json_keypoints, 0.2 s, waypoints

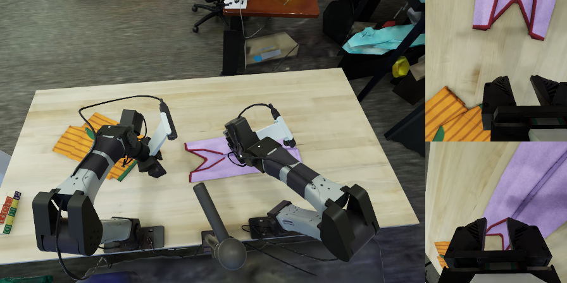R 296 -117 95, 60 10 -79, -67 -48 -57, 38. L 240 141 85, 8 -36 -93, -97 -25 1, 42. Camera -112 -20 851, 48 -3 -87, -8 -100 -1
{"right": {"points": [223.4, -129.0, 189.9, 314.9, -102.8, 111.3, 276.2, -131.0, 78.3]}, "left": {"points": [230.0, 184.0, 196.5, 210.1, 133.6, 85.1, 269.7, 148.9, 84.5]}}

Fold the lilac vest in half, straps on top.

{"right": {"points": [234.1, -109.4, 205.0, 320.5, -76.1, 123.3, 285.1, -111.4, 92.5]}, "left": {"points": [224.6, 221.2, 222.6, 210.6, 180.6, 106.5, 268.6, 197.2, 109.4]}}
